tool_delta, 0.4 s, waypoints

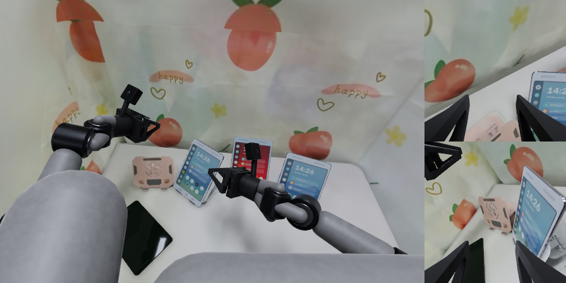R 12 478 358, -75 24 61, 61 61 51, 45. L -189 419 501, 52 49 70, 80 0 -60, 47. Base. Camera 675, 0 71 71, 100 0 0

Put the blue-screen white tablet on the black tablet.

R500500500500500500501 L500500500500500500499 B516496502
